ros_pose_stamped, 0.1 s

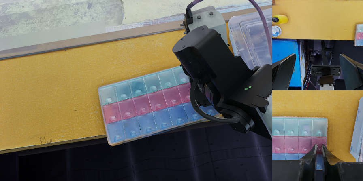R 280 -102 58, 66 7 -74, 13 -99 2, 9. L 280 303 316, 49 3 -87, 1 -100 -3, 87. Camera 3 -7 712, 39 5 -92, -13 -99 -10
right_pose: {position: {x: 0.2798, y: -0.1019, z: 0.0578}, orientation: {x: -0.932, y: -0.063, z: -0.358, w: 0.016}}
right_gripper: {position: 0.0088}
left_pose: {position: {x: 0.2796, y: 0.3032, z: 0.3161}, orientation: {x: -0.968, y: -0.001, z: -0.252, w: 0.015}}
left_gripper: {position: 0.0870}

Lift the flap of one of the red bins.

right_pose: {position: {x: 0.2832, y: -0.1044, z: 0.0672}, orientation: {x: -0.963, y: -0.050, z: -0.263, w: 0.017}}
right_gripper: {position: 0.0020}
